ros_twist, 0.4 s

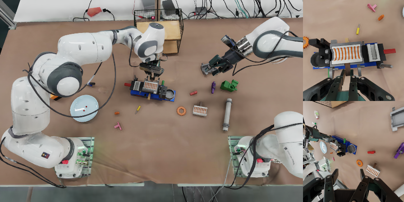R 382 -270 257, -20 60 -77, 1 -79 -61, 60. L 434 43 107, -29 7 -95, 27 96 -1, 14. Camera -57 34 1055, 33 2 -94, -1 -100 -2

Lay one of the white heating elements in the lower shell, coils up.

right_twist: {linear: {x: 0.000, y: 0.000, z: 0.000}, angular: {x: 0.00, y: 0.00, z: 0.00}}
right_gripper: {position: 0.060}
left_twist: {linear: {x: 0.000, y: 0.000, z: -0.004}, angular: {x: 0.01, y: 0.04, z: 0.00}}
left_gripper: {position: 0.000}
